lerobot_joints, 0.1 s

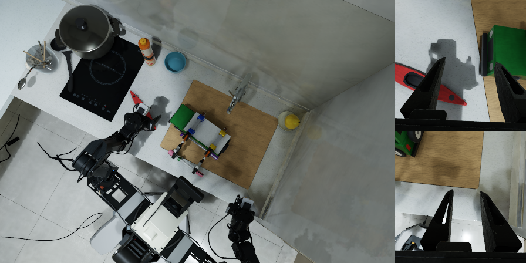R joints 50 59 -40 -1 -34 2, 297 -202 202, 67 25 -70, 34 -94 -1, 30. L joints 5 63 -17 -42 -4 -9, 335 351 146, 82 2 -58, 12 -98 13, 57. Camera 237 8 1458, 12 10 -99, 65 -76 1
{"right_j1.pos": 49.9, "right_j2.pos": 58.5, "right_j3.pos": -39.6, "right_j4.pos": -1.1, "right_j5.pos": -33.7, "right_j6.pos": 1.8, "right_grip.pos": 32, "left_j1.pos": 5.2, "left_j2.pos": 63.4, "left_j3.pos": -17.4, "left_j4.pos": -41.7, "left_j5.pos": -3.5, "left_j6.pos": -9.2, "left_grip.pos": 61}

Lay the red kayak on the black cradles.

{"right_j1.pos": 49.9, "right_j2.pos": 58.5, "right_j3.pos": -39.6, "right_j4.pos": -1.1, "right_j5.pos": -33.7, "right_j6.pos": 1.8, "right_grip.pos": 33, "left_j1.pos": 2.9, "left_j2.pos": 63.3, "left_j3.pos": -22.9, "left_j4.pos": -33.3, "left_j5.pos": 4.2, "left_j6.pos": -15.4, "left_grip.pos": 62}
